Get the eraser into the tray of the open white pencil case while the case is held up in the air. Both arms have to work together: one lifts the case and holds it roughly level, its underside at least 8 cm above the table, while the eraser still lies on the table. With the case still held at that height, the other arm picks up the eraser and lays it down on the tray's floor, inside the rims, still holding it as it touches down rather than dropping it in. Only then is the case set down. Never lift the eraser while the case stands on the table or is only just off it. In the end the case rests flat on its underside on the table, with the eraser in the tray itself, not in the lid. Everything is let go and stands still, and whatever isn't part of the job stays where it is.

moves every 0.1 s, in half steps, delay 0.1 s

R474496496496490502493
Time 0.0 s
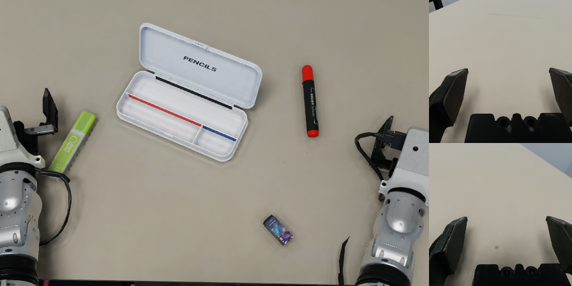C567 R579660326539514591592484463084e540634247 L424658338480507598598498520084e439642250

R447490490492480507493
R421480490489470509486
R411472495489466511489
R425478496491472511494
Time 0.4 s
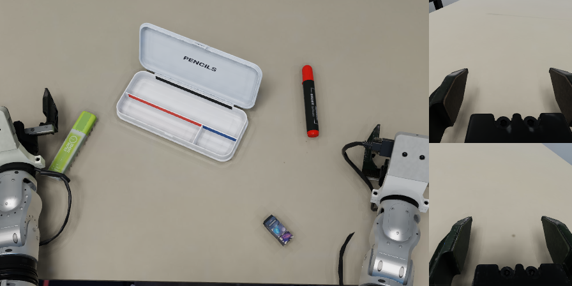C567 R568658324525521595596484478068e541638239 L424658338480507598598498520084e439642250

R427484491489470509491
R425486488487468509491
R439488487488474507495
R437488487488470507492
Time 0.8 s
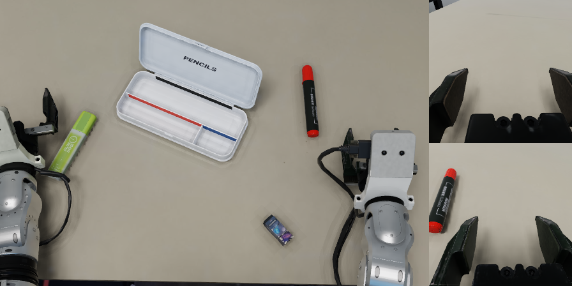C567 R555656322506528596599488497060e542639234 L424658338480507598598498520084e439642250

R431490483484466505492
R447492486488474503495
R445496484488472503493
R441496482486466503494
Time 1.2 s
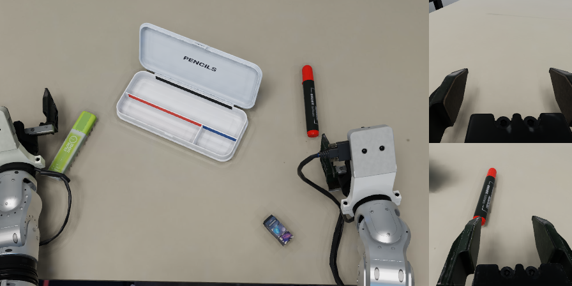C567 R545654320489534593598490515051e544637233 L424658338480507598598498520084e439642250

R430496479482458503491
R428498479482456503494
R431496483484456501493
R435498483486456499500
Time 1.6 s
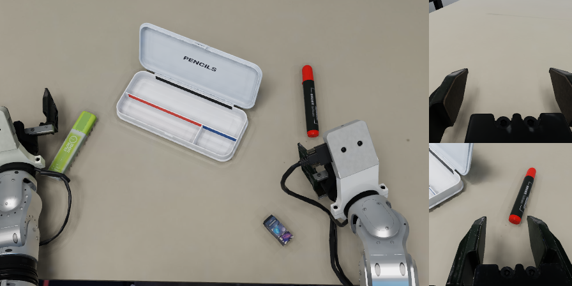C567 R533653317465543583591493542041e547635235 L424658338480507598598498520084e439642250

R437498485486456499494
R435500485486456499500
R435500489484458497495
R433502489484458495500
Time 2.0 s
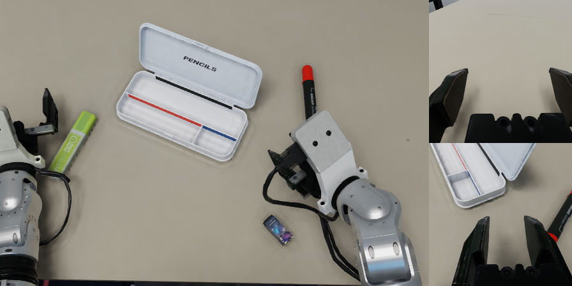C567 R520652315445549567575495566035e549631240 L424658338480507598598498520084e439642250

R433502493483462493500
R441504494485466493500
R456504497488474495500
R462504501490480497500
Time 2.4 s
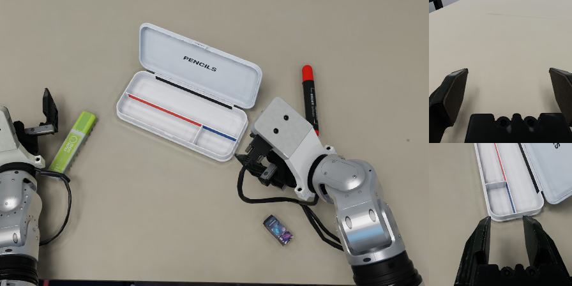C567 R508652314433556549557498582034e548627248 L424658338480507598598498520084e439642250

R468502504494486496500
R474500506496490496500
R480498505496494498500
R484496507496494500500
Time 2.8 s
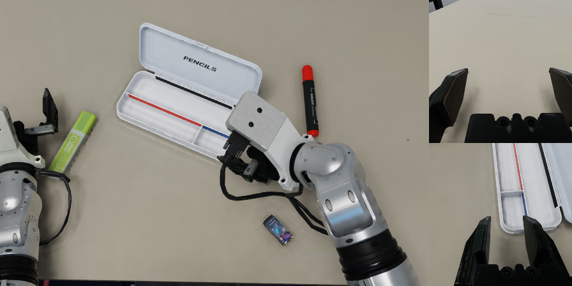C567 R503652314431560540550499587034e546626253 L424658338480507598598498520084e439642250

R486496507496496500500
R486496507498496500500
R484492507498496500500
R486492507498496500500
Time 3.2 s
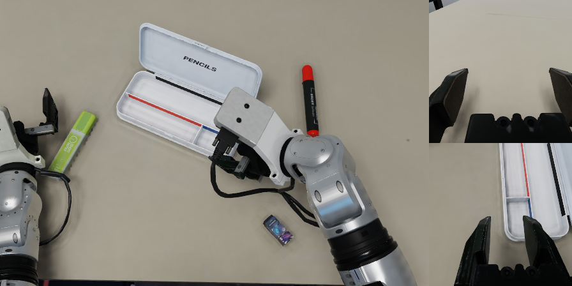C567 R500653314430561536546500589034e544625255 L424658338480507598598498520084e439642250

R494494506
R500496506
R502494506
R501492508
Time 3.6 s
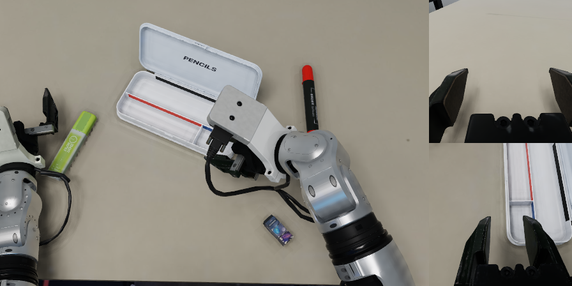C567 R499653314430562534544501590034e543624256 L424658338480507598598498520084e439642250

R501490508
R501490508
R502490506
R502492506
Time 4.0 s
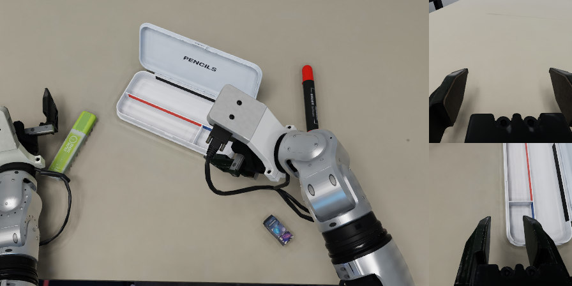C567 R499652315429562535545501589034e543624256 L424658338480507598598498520084e439642250

R500494502
hold
hold
hold
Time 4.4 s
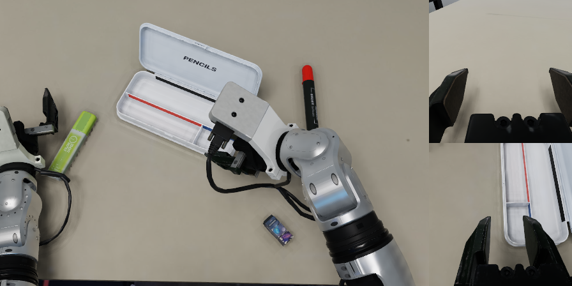C567 R499652315429561535545501589034e543624256 L424658338480507598598498520084e439642250

R488516507
R481530511500498500500
R479540514
R489532509
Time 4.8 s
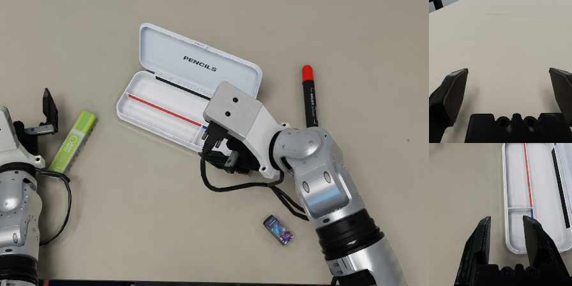C567 R496655317428560534545502590034e541625257 L424658338480507598598498520084e439642250

R492526505
R492524503
R490524503
R492524503
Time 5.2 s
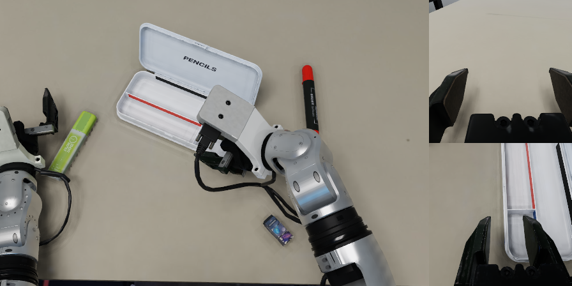C567 R495659318428561535545502589034e538626258 L424658338480507598598498520084e439642250

R494522502
R494520500
R494520500500496498500
R494516500
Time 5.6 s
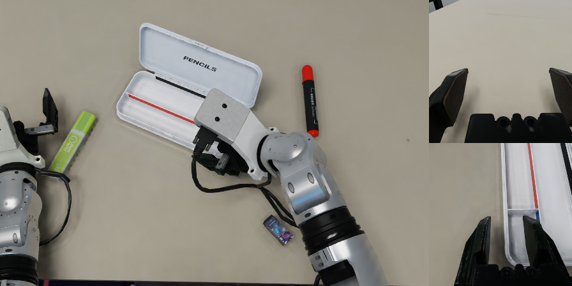C567 R494661318429561535545501589034e537627258 L424658338480507598598498520084e439642250

R496512498500498498466
R498506496500498498466
R496504496500498500480
R498506496
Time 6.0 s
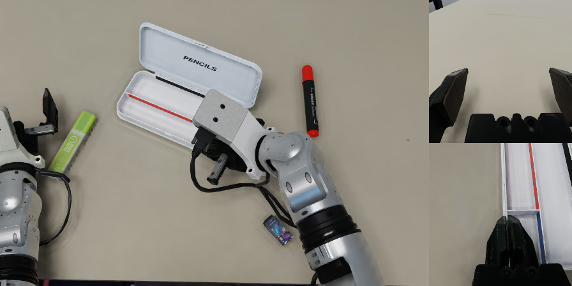C567 R494662319429561535544501590002e536627259 L424658338480507598598498520084e439642250

R498506496
R498506496
R500506496
R500506496
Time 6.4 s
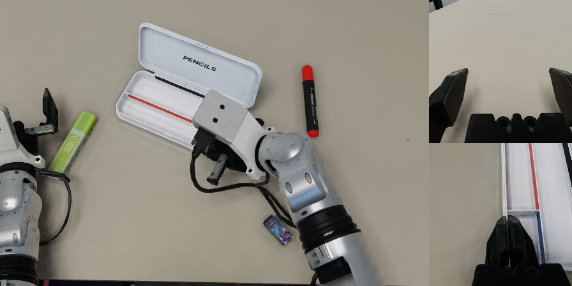C567 R493662319428561535544500590002e536627259 L424658338480507598598498520084e439642250

R500506496
R500504498
R500504498
R500504498
R500504498
R502504498
R502504498
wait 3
R504476500500504498499 L508486493494508498500
R506448502500508498499 L515472485486514499500
R525426508500514500499 L525462480482522497500
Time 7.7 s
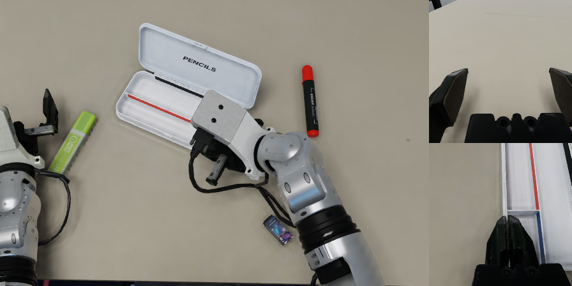C567 R494661317430563534545502589002e537626259 L425656337484511598599499516084e438643248

R538412521506518504499 L531458480480524498500
R542408529510518505499 L531464480480522498500
R549418534510520505499 L532470477480522498491
R561428538510520505499 L534476475478522500491
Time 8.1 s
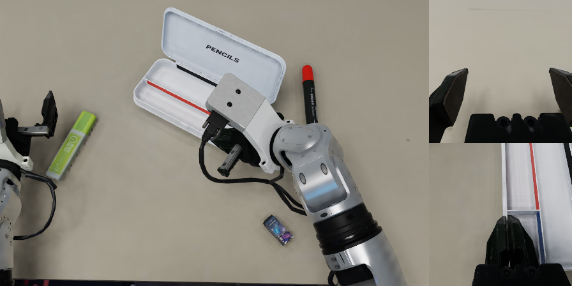C567 R501652319435565540555504584002e542623258 L430649334497521598600500503080e433643245

R567436539510522503499 L532480476478522500494
R571436539512522503499 L534484473478522500491
R569438539510520503499 L536484475480520500492
R567440537512520503499 L534484477482518499495
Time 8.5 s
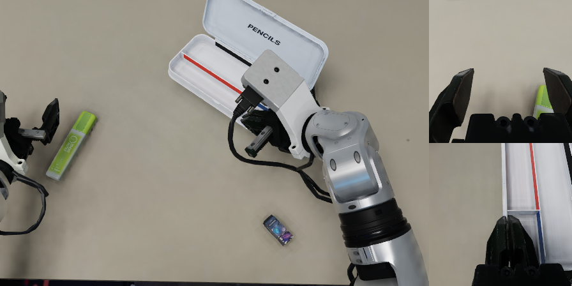C567 R513646324441565549566503575002e545620259 L436646330509534594599500490068e430641246

R546450531510514503499 L525488484488514499500
R538454525510510503499 L511496491494506498500
R534454524510508503499 L502498498
R536454525512510503499
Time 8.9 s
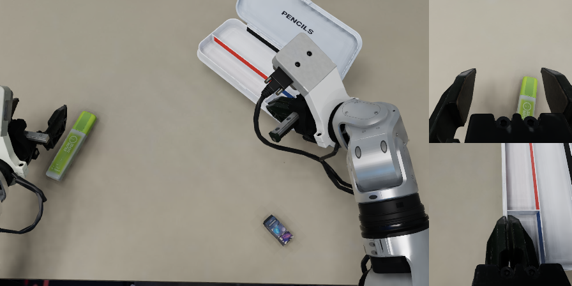C567 R521644326445565553572504569002e546617259 L439645328515538591599500484067e429640247

R530454524514508503499
R524456522514506501499 L498496500
R522456520514504501499 L498496500
R519458519512504501499 L498496500
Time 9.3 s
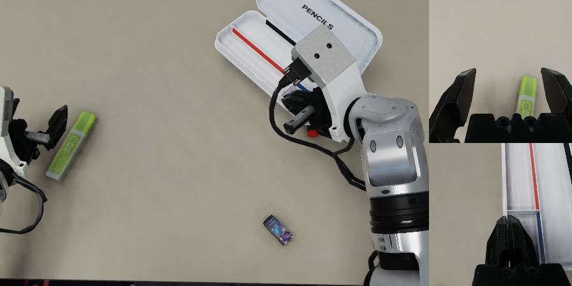C567 R525642328447564556575504566002e547615259 L439645327515539591599500484067e429640247

R519458519512504501499 L496498500
R519458519512504499499
R517460519514502499499
R513462515514502499499
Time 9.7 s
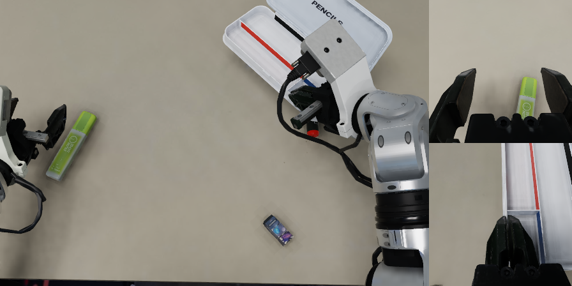C567 R527641329449564557577505564002e547614260 L439644328515538591599499484067e429640247

R507464514514500499499
R505464514512500499499
R505468512512500501499
R505468512512500501499
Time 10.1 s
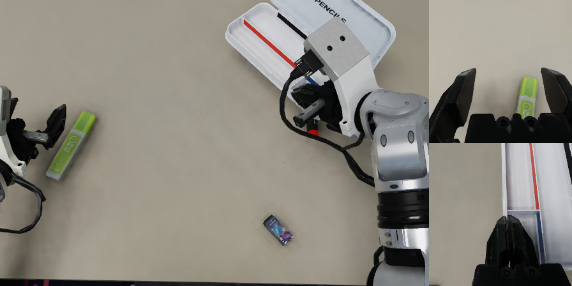C567 R528639329449564558577504564002e547614260 L439644328515538591599499484067e429640247

R503474510510498499499
R500484506506498500499
R500490504
hold
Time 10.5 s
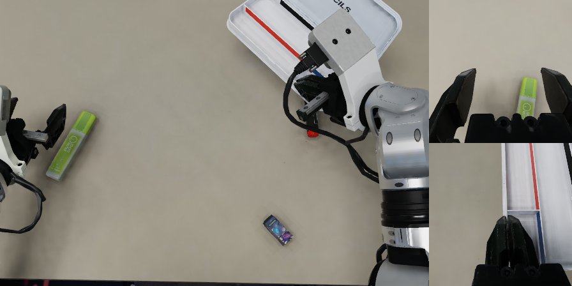C567 R528636331448561560576501565002e548613260 L439644328515538591599499484067e429640247

hold
hold
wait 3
L510500501498502500500e500498504
L537500505498508496500e505498510
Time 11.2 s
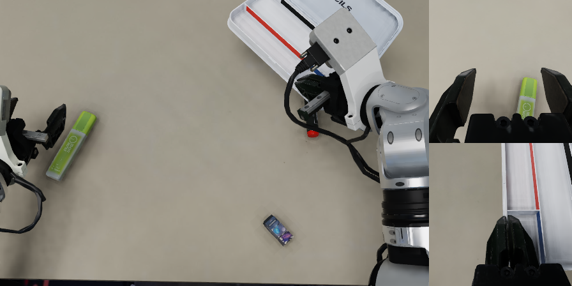C567 R528636331448561560576501565002e548613260 L439644328515538591599499484067e429640248

L575502506495516492500e511498519
L617500507495524486500e520496529
L654500498491534485500e529494534
L681500486489540485500e535492541
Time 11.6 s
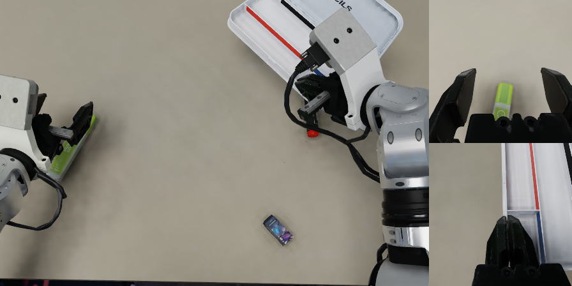C567 R528636331448561560576501565002e548613260 L455644329527539588596493474067e432639251

L698502467485546487500e539488543
L704506444479548494500e544484545
L701508421478552500500e545480545
L689516399477554508500e547476543
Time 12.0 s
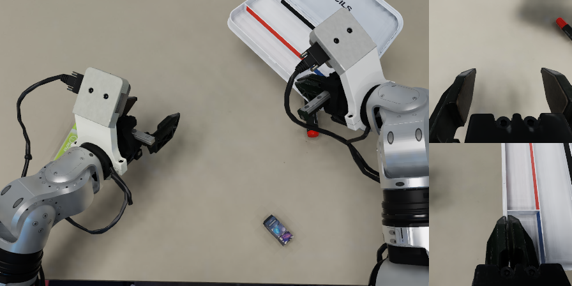C567 R528636331448561560576501565002e548613260 L489643322551544574585484450067e439637259

L664528383479552518500e547474539
L637534377482548527500e547472535
L607538378484544533500e544470531
L578540386489540535500e542470527
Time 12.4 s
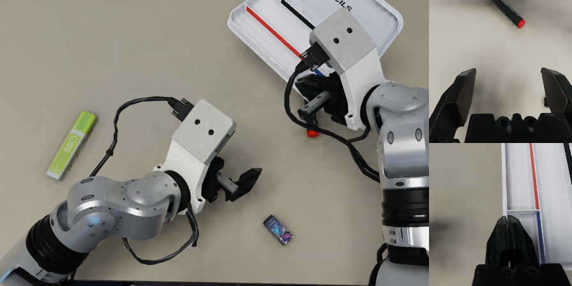C567 R528636331448561560576501565002e548613260 L513647303562558552570489429067e446632265

L549542402491534535500e536474521
L530538420494528533500e529478516
L516528441498520526500e525482512
L507518463499514518500e517488507
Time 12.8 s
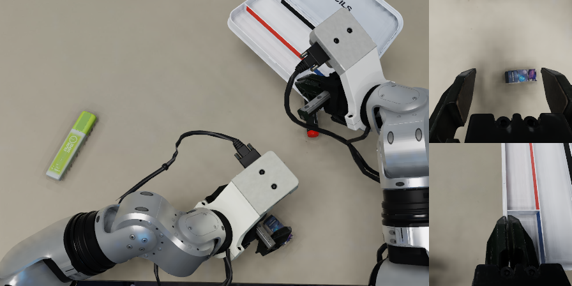C567 R528636331448561560576501565002e548613260 L519653289558572539558498418067e451628269

L505508482501506508500e508494503
L506500494
L506496500
L504492502
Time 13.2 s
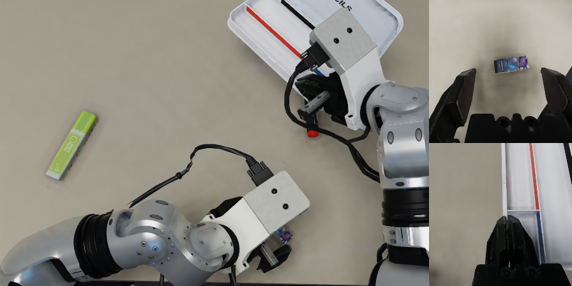C567 R528636331448561560576501565002e548613260 L519655286555574538556500417067e452627269

L504492502
L504490502
L504492502
L504494502
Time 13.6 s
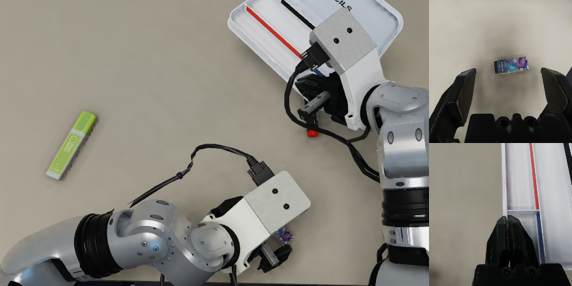C567 R528636331448561560576501565002e548613260 L519655286556574538556501417067e453627269

L502496500
hold
hold
hold
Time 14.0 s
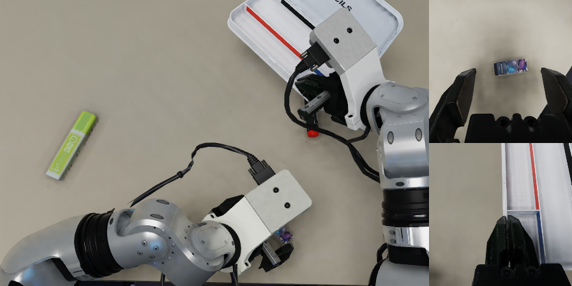C567 R528636331448561560576501565002e548613260 L519654286556573538556500417067e453627269

hold
L508516501
L514528503
L517536507
L507528508
L502524506
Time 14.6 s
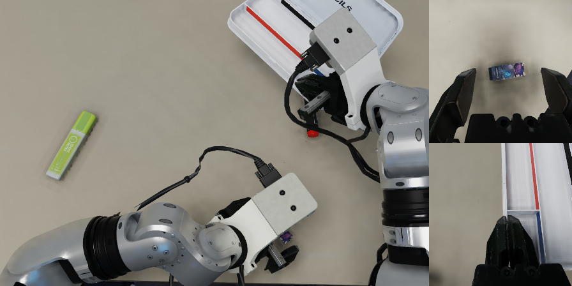C567 R528636331448561560576501565002e548613260 L522658286557573537555500417067e454628269

L502524504
L502526504
L502524504
L500524504
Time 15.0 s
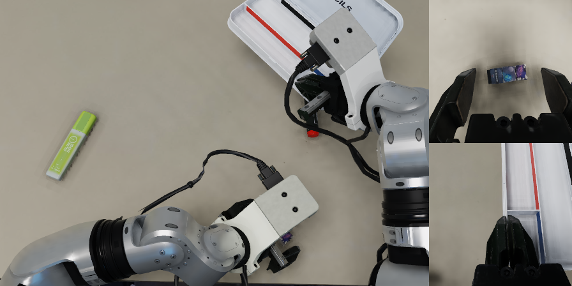C567 R528636331448561560576501565002e548613260 L523661287556574537555500417067e455628268

L502522504
L502520502
L500514502
L498510500
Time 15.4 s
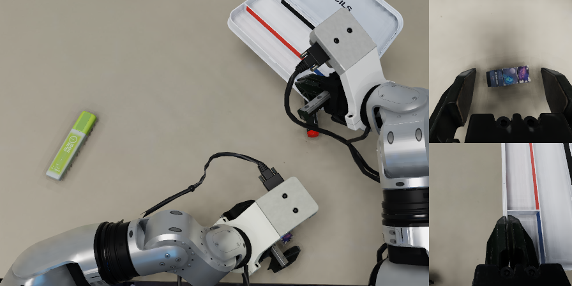C567 R528636331448561560576501565002e548613260 L523663287556574538556500417067e455629268

L498508500
L498506500
L498506500500500502460
L498506500500500502460
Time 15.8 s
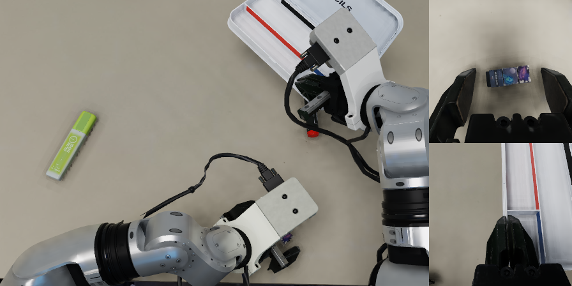C567 R528636331448561560576501565002e548613260 L523663287556574538556500417053e455629268

L498506500500500502460
L500504500500500500460
L498504500500500502460
L498504500500500502460
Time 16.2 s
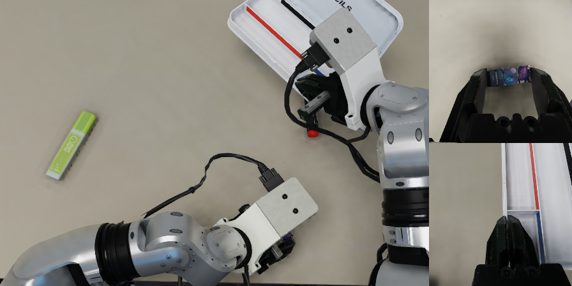C567 R528636331448561560576501565002e548613260 L523664287556573538556500417044e455629268

L498504500
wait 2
L498504500
L498504500
L498502500
L496504498
L496502498
L498502498
L498502498
hold
L483480515
L468460530500498500490
L474460528
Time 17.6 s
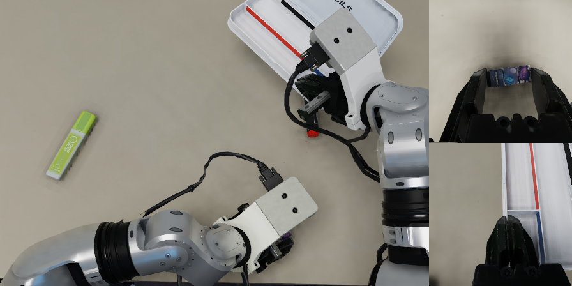C567 R528636331448561560576501565002e548613260 L519663290553576538556503417044e454628269

L480450532499494492490
L475448540499492492490
L462442555502486494490
L479454538501490492490
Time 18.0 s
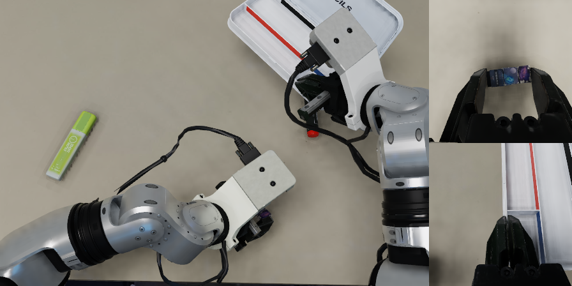C567 R528636331448561560576501565002e548613260 L513657296551576541560502420044e449625271

L479454538499490492490
L471450544501490492490
L458442557502486494490
L475456540502490494490
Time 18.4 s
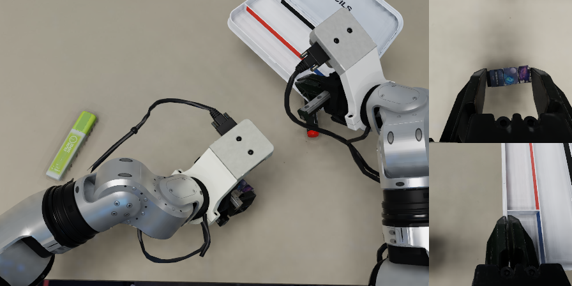C567 R528636331448561560576501565002e548613260 L506651303549575544565503424044e445621273

R489500491 L477454540499490492490
R476500480500496500499 L469450546499488492490
R468500470500494500499 L458442559502484494490
R476500480 L475454542502488494490
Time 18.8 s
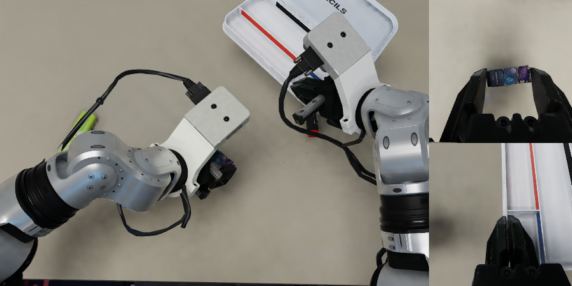C567 R525636328447561559575500566002e548614259 L500646311546576547569502428044e442616275

R470498472500494502499 L479452542502490494490
R463500465498494502499 L478444548501490492490e503470510
R450502452498490502499 L467432563503486492490e501458512
R465498467500494500499 L478448548504488494490
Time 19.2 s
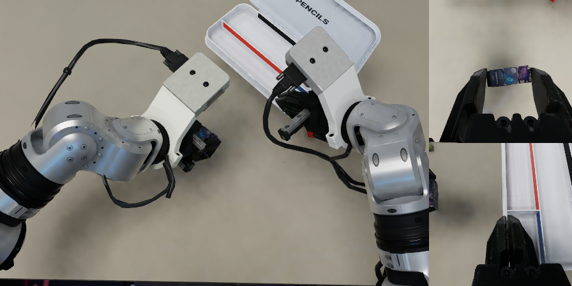C567 R520636323445561557572500569002e549617256 L495640317544576548573500432044e441611277

R459500465500492502499 L491440547504490496490
R457502461498492502499 L507434544504492496490
R453504455498492502499 L510428547504492496490
R463502467498494502499 L505450536502492496490
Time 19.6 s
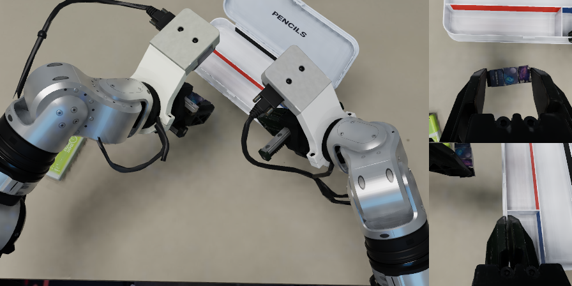C567 R513636317443561554568500573002e549620254 L495630324543575550576501435044e444604278

R468502470498494502499 L500470522502494496490
R474504474 L503482512
R474506474498496502499 L505482508506500498490
R478506478 L505482508506498498490
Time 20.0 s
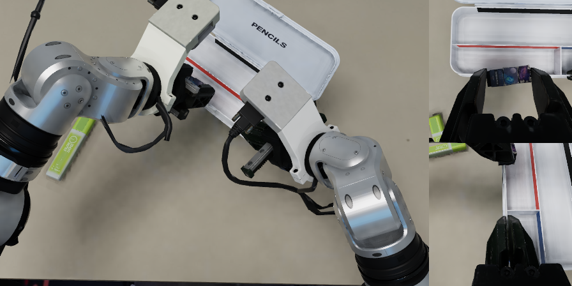C567 R508635312441561553566499575002e548622254 L494629326542576550577500436044e446600279

R483506481498498502499 L505480508506500496490
R485506483496498500499 L507478508506500496490
R487506485 L504482506506500496490
R487506485496498502499 L502488506
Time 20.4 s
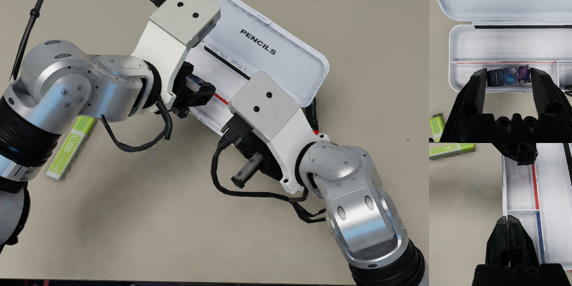C567 R505636310440561552565499576002e547623254 L495627327542575551577500436044e446600279

R485504485 L502494502
R489504489
R493506492 Le496492500
R498508496 Le496492500
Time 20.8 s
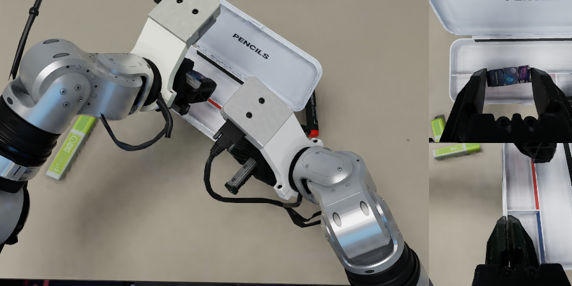C567 R503635308439561551564499577002e547623254 L495626327542573553578501437044e446599279

R498508496
R498508496 L504502498
R498508496
R500506498
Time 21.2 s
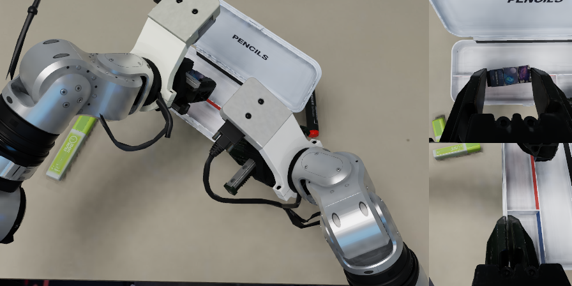C567 R503636308439561551564500577002e547624254 L495627327543574553577501436044e445599279

hold
hold
hold
hold
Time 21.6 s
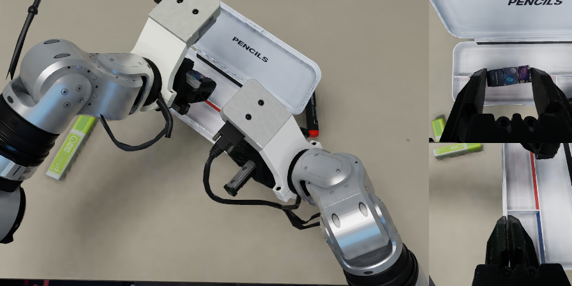C567 R503636308439561551564501577002e547624253 L495627327542574553577501437044e446599279

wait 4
L511516511
L520528521
L516528525
L508528523
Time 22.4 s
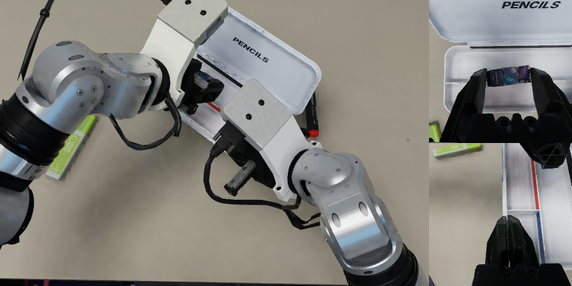C567 R503636308439561551564501576002e547624253 L498630329544574551577499436044e448599279

L505528518
L505528516
L503524514
L501524510
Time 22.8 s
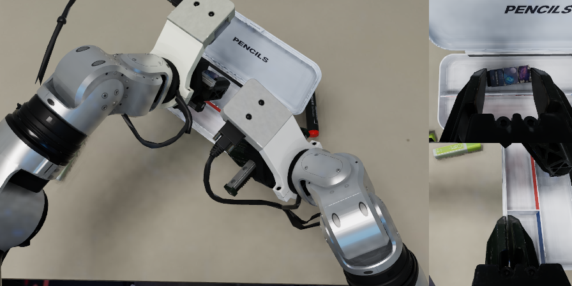C567 R503636308439561551564501576002e547624253 L500633331544573552577499436044e451600279

L498524506
L498524504
L498524504
L500522504
